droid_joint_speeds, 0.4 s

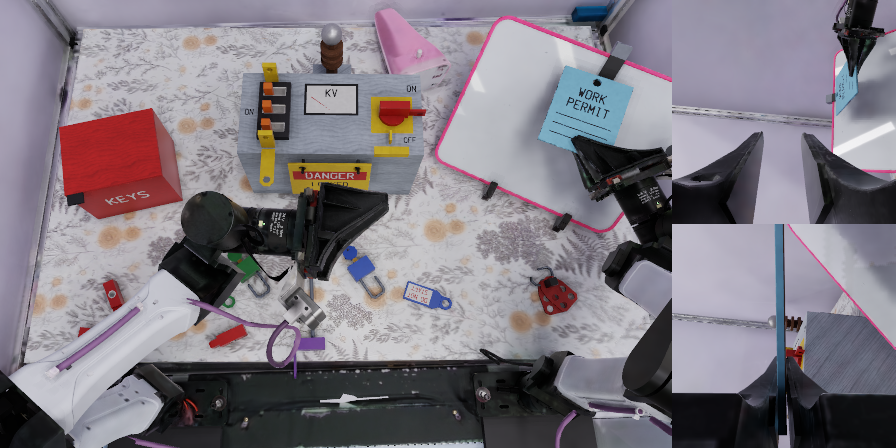R joints -34 89 27 67 -53 89, 360 -357 222, 94 34 6, 9 -8 -99, 4. L joints -39 75 42 44 57 80, 221 -30 336, -12 -99 10, -2 -10 -99, 26. Camera 22 27 893, 31 -1 -95, -3 -100 0

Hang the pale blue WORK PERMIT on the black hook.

[0.00, 0.00, -0.01, 0.02, 0.01, 0.01, 1.00, 0.00, 0.00, 0.00, 0.00, 0.00, 0.00, 0.71]
